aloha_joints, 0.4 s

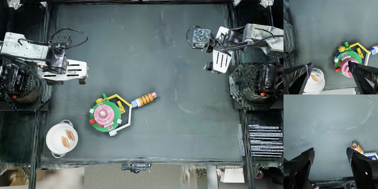R joints -14 -34 40 1 66 0, 55 -237 200, 6 28 -96, -97 23 1, 62. L joints -7 -24 30 2 81 -98, -27 234 211, 3 -5 -100, 1 -100 5, 67. Camera -264 -1 990, 24 0 -97, -1 -100 0
[-0.130, -0.418, 0.518, 0.037, 1.418, -1.714, 0.99, -0.252, -0.595, 0.705, 0.016, 1.149, -0.006, 0.92]

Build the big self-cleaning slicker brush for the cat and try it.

[-0.104, -0.433, 0.541, 0.039, 1.435, -1.696, 1.00, -0.250, -0.569, 0.713, 0.013, 1.144, -0.013, 0.93]
